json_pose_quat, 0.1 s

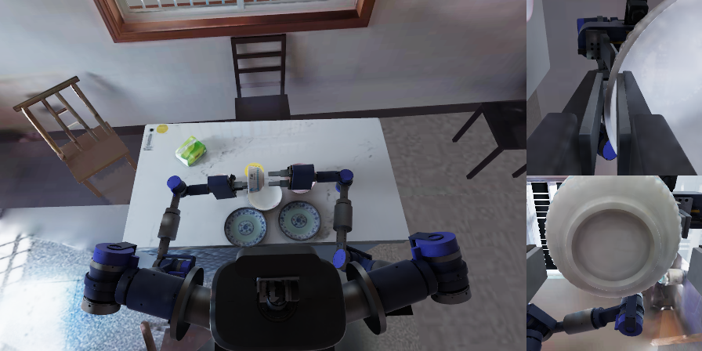R 474 -9 244, -1 100 0, -1 0 -100, 74. L 478 78 191, 0 -99 13, 1 13 99, 7. Camera -159 18 1399, 49 0 -87, -3 -100 -2
{"right": {"position": [0.474, -0.009, 0.244], "rotation": [0.705, -0.709, -0.001, 0.005], "gripper": 0.074}, "left": {"position": [0.478, 0.078, 0.191], "rotation": [0.752, 0.659, 0.002, -0.004], "gripper": 0.007}}

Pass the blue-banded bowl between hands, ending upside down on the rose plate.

{"right": {"position": [0.474, -0.002, 0.245], "rotation": [0.703, -0.711, 0.001, 0.004], "gripper": 0.073}, "left": {"gripper": 0.000}}
